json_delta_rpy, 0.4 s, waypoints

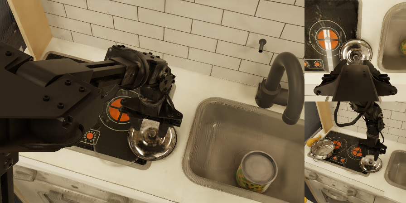R 312 -39 57, 0 0 -100, 10 -99 0, 37. Camera 18 -160 653, 48 20 -85, 38 -93 0

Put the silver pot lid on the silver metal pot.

{"arm": {"position": {"x": 1.1, "y": -1.0, "z": -27.8}, "rotation": {"roll": 0.0, "pitch": 0.5, "yaw": -0.4}, "grip": 0.64}}
